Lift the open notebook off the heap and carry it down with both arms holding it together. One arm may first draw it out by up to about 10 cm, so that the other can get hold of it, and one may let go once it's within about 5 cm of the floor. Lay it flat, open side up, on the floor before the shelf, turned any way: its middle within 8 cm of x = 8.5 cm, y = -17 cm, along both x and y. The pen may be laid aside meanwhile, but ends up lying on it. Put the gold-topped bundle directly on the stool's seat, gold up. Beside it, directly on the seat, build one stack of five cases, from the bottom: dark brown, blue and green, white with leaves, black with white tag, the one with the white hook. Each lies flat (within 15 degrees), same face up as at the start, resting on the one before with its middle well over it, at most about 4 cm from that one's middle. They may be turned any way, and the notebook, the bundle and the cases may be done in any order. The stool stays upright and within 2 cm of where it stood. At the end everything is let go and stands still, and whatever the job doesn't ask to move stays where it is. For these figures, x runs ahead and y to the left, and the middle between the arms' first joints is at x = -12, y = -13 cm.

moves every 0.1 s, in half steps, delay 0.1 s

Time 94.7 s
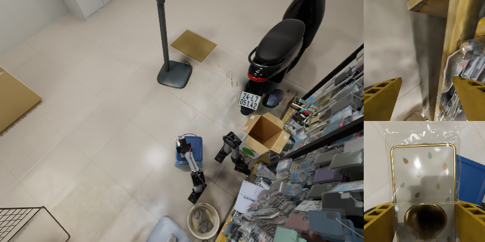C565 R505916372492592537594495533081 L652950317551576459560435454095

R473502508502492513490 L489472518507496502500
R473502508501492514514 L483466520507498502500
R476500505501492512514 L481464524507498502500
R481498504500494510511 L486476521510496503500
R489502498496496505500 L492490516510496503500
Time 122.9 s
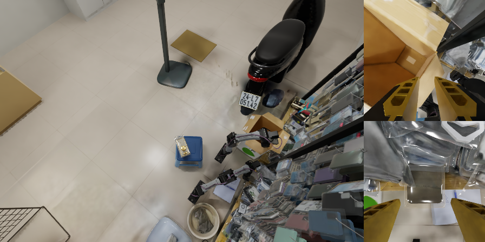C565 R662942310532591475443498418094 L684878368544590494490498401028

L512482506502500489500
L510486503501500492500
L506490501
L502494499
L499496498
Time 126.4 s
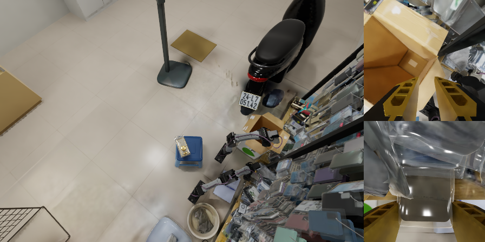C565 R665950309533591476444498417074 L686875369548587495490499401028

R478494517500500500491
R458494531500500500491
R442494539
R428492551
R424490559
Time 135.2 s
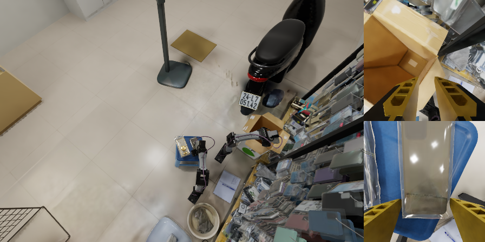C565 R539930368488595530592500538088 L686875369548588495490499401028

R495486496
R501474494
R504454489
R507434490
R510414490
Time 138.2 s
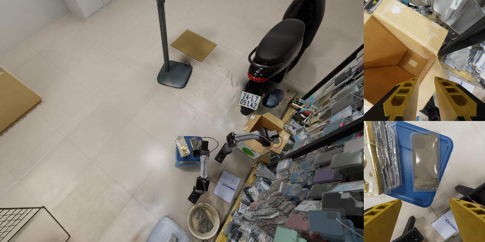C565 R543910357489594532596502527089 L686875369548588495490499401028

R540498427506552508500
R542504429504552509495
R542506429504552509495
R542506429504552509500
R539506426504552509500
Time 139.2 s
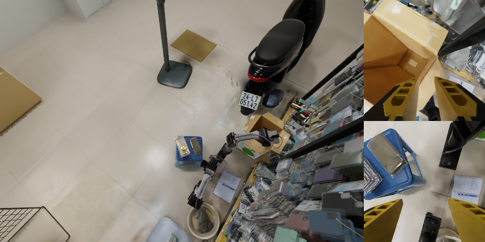C565 R563906328509590543590511459084 L686875369548588495490499401028

R539514426502546513500
R538514431505544514500
R536516435506542515500
R536516438508540514500
R536514441510538513500
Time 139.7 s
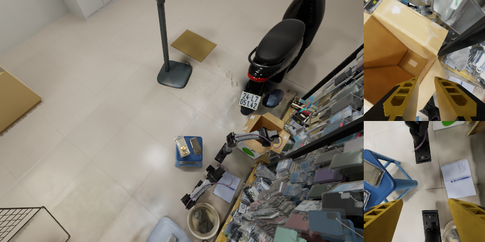C565 R575906313521589540568516429084 L686875369548588495490499401028

R533516440511538512500
R530516440510536510500
R524516439512536509500
R524516439513536508500
R520518437513536508500
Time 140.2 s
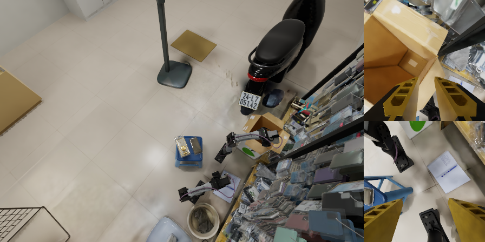C565 R585907298531588536539523411084 L686875369548588495490499401028

R518520437515536506500
R515520436515536506500
R513522438516536505500
R512522436517534502500
R512522436516534501500
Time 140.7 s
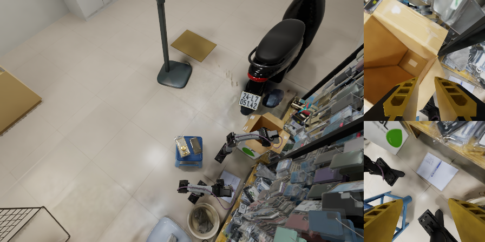C565 R589909281541586529506529405084 L686875369548588495490499401028

R514524435517534500500
R515526436516534498500
R514528435516534495500
R512528436515536494500
R512530433515536494500
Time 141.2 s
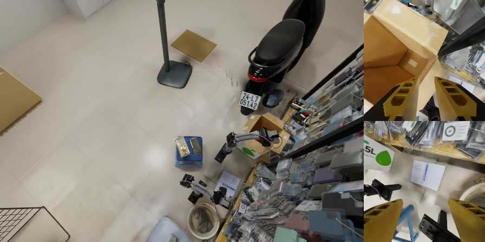C565 R590913264547585522475537410084 L686875369548588495490499401028

R510530433515538494500
R508532431516540491500
R506536431516542491500
R504538432516542488500
R506538431516542488500
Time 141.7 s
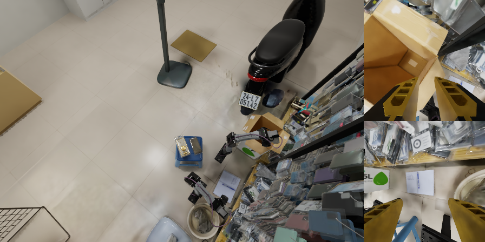C565 R590919248554584511450543425084 L686875369548588495490499401028

R503540430515542486500
R503540430513542488500
R503540430513542488500
R503538428512542486500
R502540426512544486500
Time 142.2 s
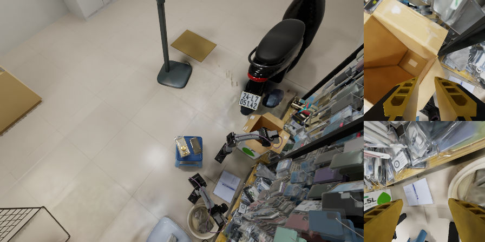C565 R588927232558582500431549447084 L686875369548588495490499401028

R499540426512546486500
R501540424512546486500
R500538427509544486500
R503528448506532488500
R502524456504528489500
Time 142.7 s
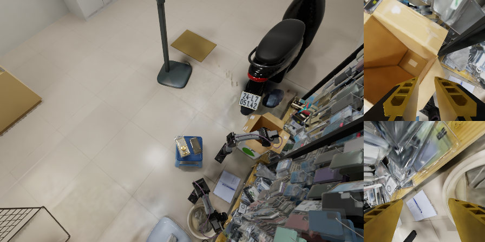C565 R586934218560579488421556474084 L686875369548588495490499401028

R500520460504524492500
R497526462505524494500
R496526468506520495500
R498520474502516496500
R497518480500514497500
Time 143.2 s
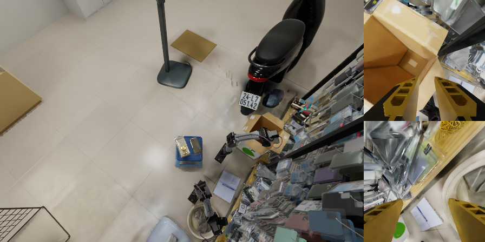C565 R586937211560578483420559487084 L686875369548588495490499401028

R497516480500512497500
R496518481502512499500
R495522484504512499500
R495520484503512500500
R496516485502508499500
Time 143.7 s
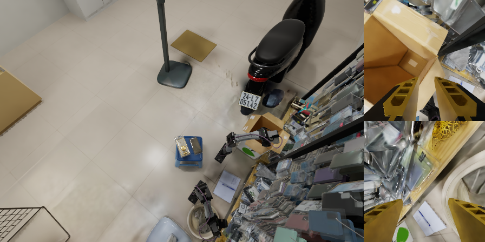C565 R586939208560577479420560494084 L686875369548588495490499401028

R497512490
R497510492
R499508496
R499508496
R500508497
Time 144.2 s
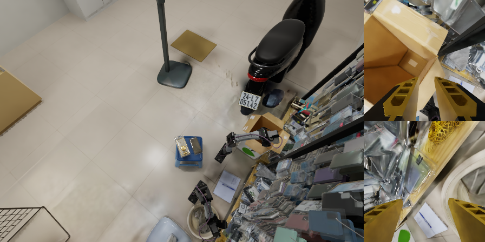C565 R585939207560577478420560495084 L686875369548588495490499401028

R499508498
R500504500
hold
R501504504
R499504506
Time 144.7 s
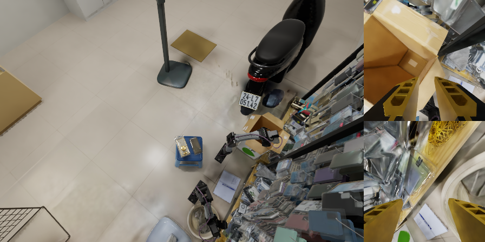C565 R585940206560577477420560495084 L686875369548588495490499401028

R499504506
R499504506
R500502503
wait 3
R504506499505506496500
R510512497511514494500
R518522491517524490500
R525524486522532486500
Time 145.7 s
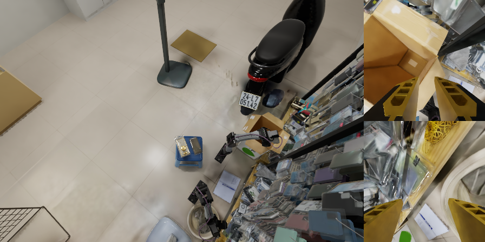C565 R585942206559577478421561502084 L686875369548588495490499401028

R530524483522536483500
R530520480524536482500
R529516476516530485500
R528512474512524489500
R529504476504514492500
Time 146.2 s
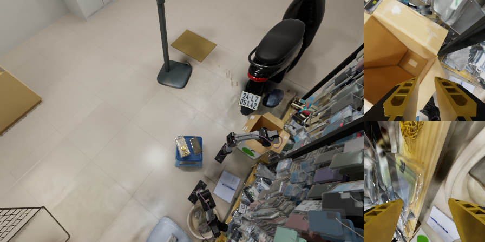C565 R589949205561577479428564526084 L686875369548588495490499401028

R527498472498510494500
R520496473495506496500
R515496474493504498500
R512500476493504498500
R512504479493502498500
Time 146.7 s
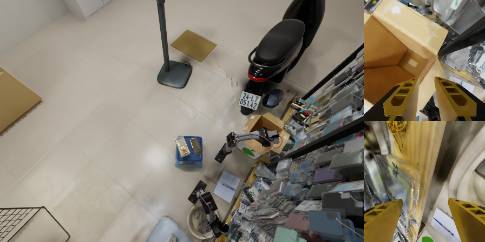C565 R591952204561576479430565530084 L686875369548588495490499401028

R510506480493502498500
R508508484494502499500
R503510490
R498514497
R483512510
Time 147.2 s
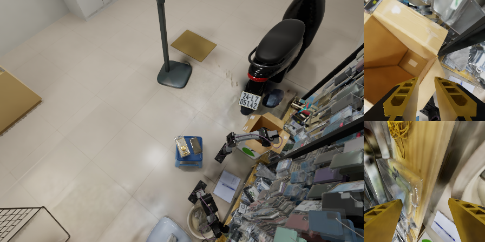C565 R592953202563574477431567528084 L686875369548588495490499401028

R470512523
R461512534
R453512540504502505500
R451510542505500506500
R451510542503500508500
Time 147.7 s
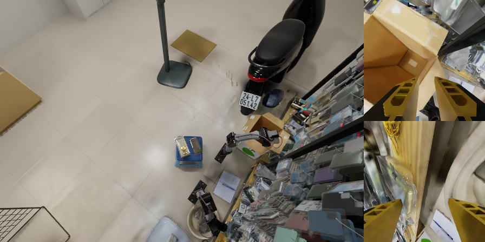C565 R587953205565572475433569527084 L686875369548588495490499401028

R451510542503498508500
R452508543503498508500
R454508542505498506500
R455508544505498506500
R468498537504496505500
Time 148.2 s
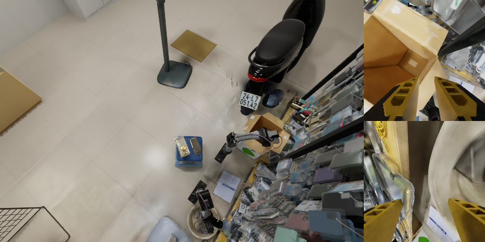C565 R579954211563573474432568528084 L686875369548588495490499401028

R479488528505496504500
R492476519505496504500
R498466511
R510468500497500490491
R520472490493502480491
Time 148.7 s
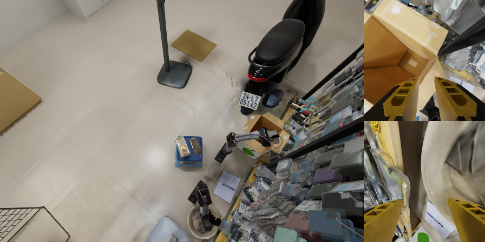C565 R576951215562575476431566529080 L686875369548588495490499401028

R531478484489504468488
R535480484488506461492
R540478480488508457489
R541470472482508456493
R536464468481506464500
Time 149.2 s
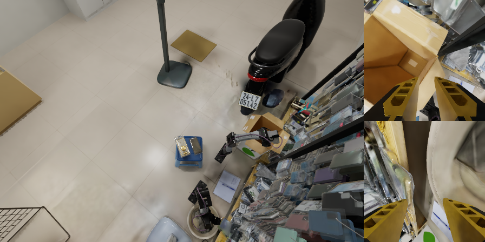C565 R580952215573562472445578531062 L686875369548588495490499401028

R533460468480504467493
R532458469480504467493
R532464476482504469500
R528470484485502474500
R528464481484502475495
